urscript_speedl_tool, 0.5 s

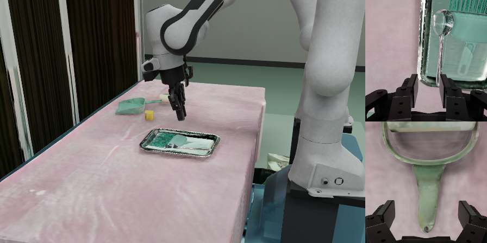R -21 515 1727, 1 100 -1, -95 1 31, 70. L -7 428 1108, 20 98 -3, 18 0 98, 26. Camera 582, 0 38 92, 100 1 0

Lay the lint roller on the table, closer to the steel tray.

speedl(in_tool([0.000, -0.001, 0.047, 0.00, 0.00, 0.03]), a=5) # right
rq_move(50) # right
speedl(in_tool([0.000, 0.000, 0.000, 0.00, 0.00, 0.00]), a=5) # left
rq_move(179) # left
